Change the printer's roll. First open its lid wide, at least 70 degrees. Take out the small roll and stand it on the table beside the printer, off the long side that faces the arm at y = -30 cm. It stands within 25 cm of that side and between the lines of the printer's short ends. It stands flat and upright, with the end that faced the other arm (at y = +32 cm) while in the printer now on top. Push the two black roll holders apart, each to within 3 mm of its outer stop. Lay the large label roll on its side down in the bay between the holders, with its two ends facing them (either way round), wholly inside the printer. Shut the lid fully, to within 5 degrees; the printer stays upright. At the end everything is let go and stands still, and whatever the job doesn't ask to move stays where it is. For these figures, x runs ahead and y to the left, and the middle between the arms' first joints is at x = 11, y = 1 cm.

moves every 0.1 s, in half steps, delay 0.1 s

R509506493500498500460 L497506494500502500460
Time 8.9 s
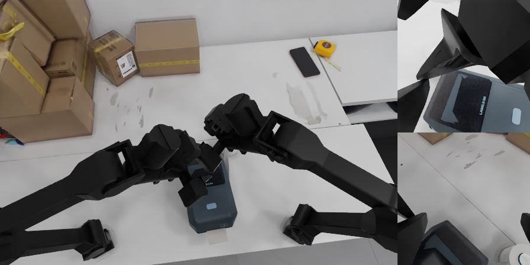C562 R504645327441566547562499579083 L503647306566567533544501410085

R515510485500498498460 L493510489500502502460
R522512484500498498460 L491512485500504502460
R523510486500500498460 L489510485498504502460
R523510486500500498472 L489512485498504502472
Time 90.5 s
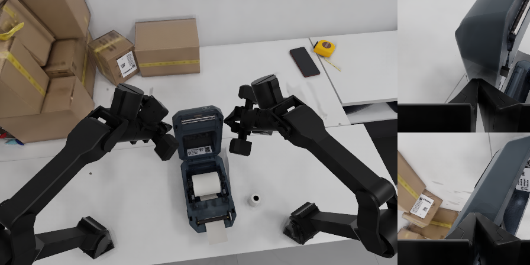C562 R522660343442572538481534408000 L481657336555571543561500421000

R497494472498494502500 L510494477
R497494466498492502500 L513494471500506498500
R497494468498494502500 L510492473
R497494468500494502500 L510492473500506498500
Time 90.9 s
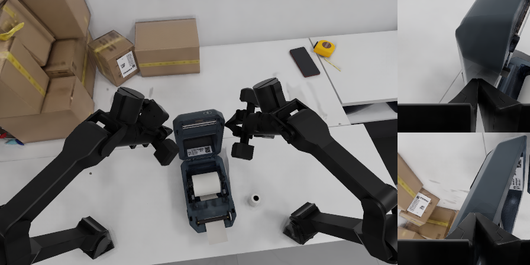C562 R523659339442572537483534407000 L482656331556571542559500419000

R497496466500494502500 L511494471500506498500
R497496468498494502500 L510496475
R497496468498492502500 L510498475500506500500
R497496464498492502500 L511498471500506500500
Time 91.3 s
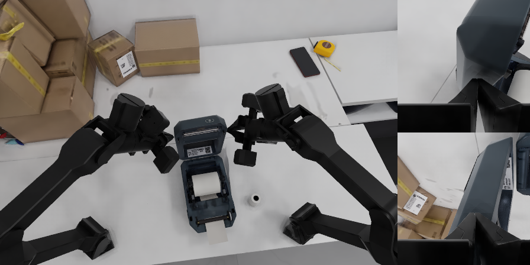C562 R524659334442573536484534407000 L483655326557571540557500418000

R497496468500492502500 L510496475
R497498468500494502500 L510498475500506498500
R497498466500494502500 L508500475500506498500
R497498468498492502500 L508500475
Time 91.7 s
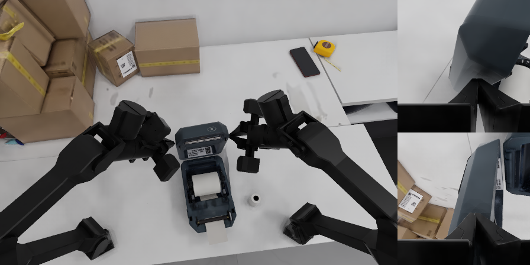C562 R525659329442573536486535407000 L484655321559572538554500416000

R497500468498492504500 L510500477500504498500
R497500466500492504500 L508502473500506498500
R497500468500492502500 L508500477500506498500
R497502468498492502500 L508502477
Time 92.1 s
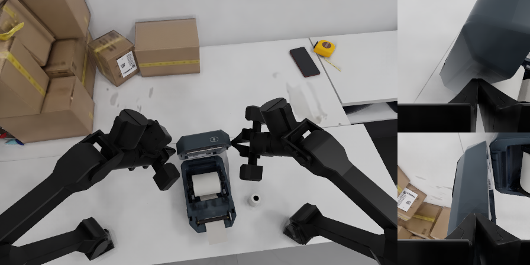C562 R526659325441573534488534407000 L485656316560572536552500415000

R499504466498492504500 L508502475500504498500
R497502468500492504500 L508502477500506498500
R497504468500492504500 L508504477500506500500
R497506466498492502500 L508506475500506500500
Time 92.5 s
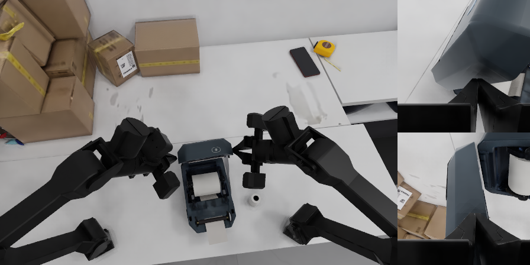C562 R527660319440573533491535407000 L486657311561572534549500413000

R497506470498494502500 L508504477
R497504470500492502500 L508506479502504498500
R499508468500492504500 L508508477502504498500
R499508472498492504500 L508506479
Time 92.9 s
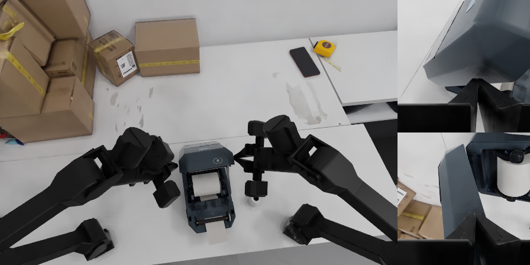C562 R527662314439573531493534406000 L487659306561572533547501411000

R497508472498492502500 L508508479500504498500
R497510470498492502500 L508510479500506498500
R499508472500492502500 L508508481500506498500
R498510474500494504500 L508510481
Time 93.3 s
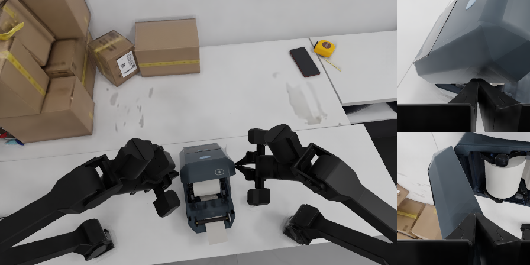C562 R528664310438573530496534406000 L487661302562572531544500410000

R497512472500492504500 L508512479500504498500
R498512474498492502500 L508510481
R498512474498492502500 L508512483500504498500
R498514474500492502500 L508514481502504498500
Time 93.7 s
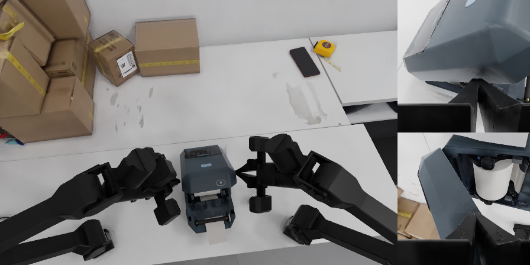C562 R529668306437573528498534406000 L488665297563572529542500409000

R498514474500494502500 L507512485
R498514476498494504500 L507512485500504498500
R498516476498494504500 L508514483500504496500
R498516478498492502500 L505514484500504498500
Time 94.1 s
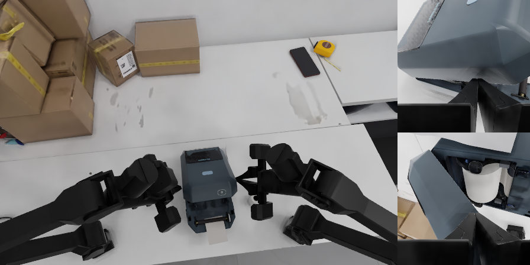C562 R529671302437573527500534406000 L489668294563572528539501408000

R498516478500494502500 L507514487
R498518478500494502500 L507514487502504498500
R498518480498494502500 L505514486
R500518480498494502500 L507514487
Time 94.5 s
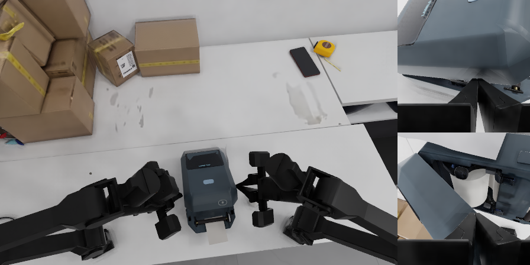C562 R530675299436573525503534406000 L489673290564573525536501407000

R500520480500494502500 L507518487500502496500
R498518482500494502500 L507516489
R498518482498494504500 L505516490500502498500
R500522482498494502500 L507518489
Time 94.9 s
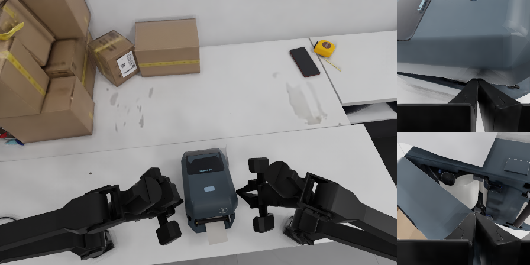C562 R530679296435572523505535406000 L490677287565572524535500406000

R497520484498494502500 L505516490502502498500
R497520486 L505516492
R499522486500496502500 L507518493500502496500
R499522486 L507516493
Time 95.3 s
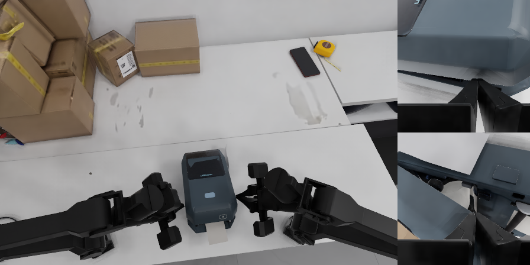C562 R530684294435572522507534406000 L490681285565572524533501406000

R499522488500496502500 L505516494
R499522488 L505518494502502498500
R499520490 L504514496
R501516492498496502500 L502508498
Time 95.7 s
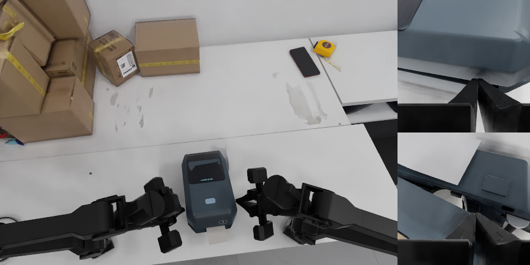C562 R531689292434572521508535407000 L490687284565572523532501405000

R504510498 L498502500
R508506501 L494500501
R514502501500502500500 L486500499
R522502502 L478502496
